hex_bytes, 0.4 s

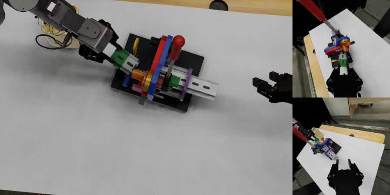R 250 916 228, -50 70 51, 86 35 37, 39. L -74 957 301, 60 76 -25, -55 16 -82, 25. Camera 1087, 0 98 20, 100 0 0

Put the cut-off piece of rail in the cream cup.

8008008008008008007127977DB62A774578A8FFFF
